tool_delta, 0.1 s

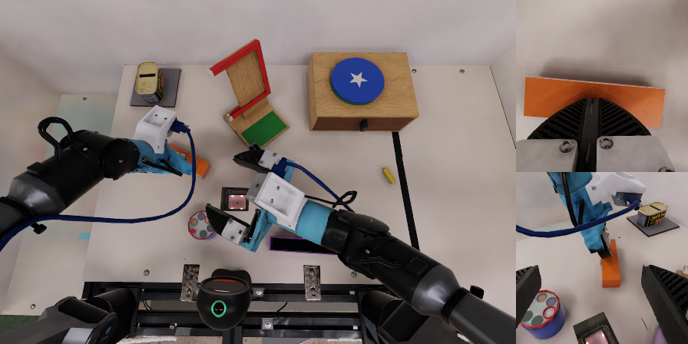R -60 425 99, -85 34 41, 44 0 90, 92. L -199 541 190, 11 94 31, 94 0 -34, 0. Camera 585, -1 96 28, 100 1 0

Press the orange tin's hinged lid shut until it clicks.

R500500500500500500501 L493499505500496500500
